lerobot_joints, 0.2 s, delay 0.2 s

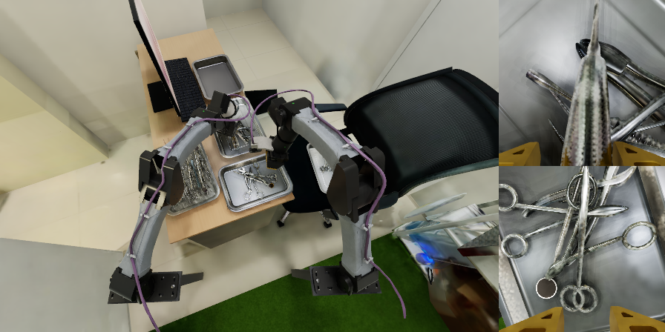R joints 22 131 116 -78 -21 -66, 378 -93 98, -19 32 -93, 98 -1 -20, 21. L joints -23 154 137 -40 -1 3, 590 61 36, 51 -20 -83, -42 -90 -4, 36. Camera 48 -9 736, 45 -2 -89, -3 -100 0
{"right_j1.pos": 22.0, "right_j2.pos": 130.8, "right_j3.pos": 115.9, "right_j4.pos": -78.3, "right_j5.pos": -21.4, "right_j6.pos": -66.4, "right_grip.pos": 23, "left_j1.pos": -23.1, "left_j2.pos": 153.8, "left_j3.pos": 137.5, "left_j4.pos": -40.2, "left_j5.pos": -0.9, "left_j6.pos": 3.0, "left_grip.pos": 39}

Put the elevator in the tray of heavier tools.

{"right_j1.pos": 22.3, "right_j2.pos": 131.0, "right_j3.pos": 115.8, "right_j4.pos": -79.5, "right_j5.pos": -21.0, "right_j6.pos": -66.9, "right_grip.pos": 23, "left_j1.pos": -23.2, "left_j2.pos": 153.5, "left_j3.pos": 136.5, "left_j4.pos": -39.2, "left_j5.pos": -1.5, "left_j6.pos": 2.6, "left_grip.pos": 38}
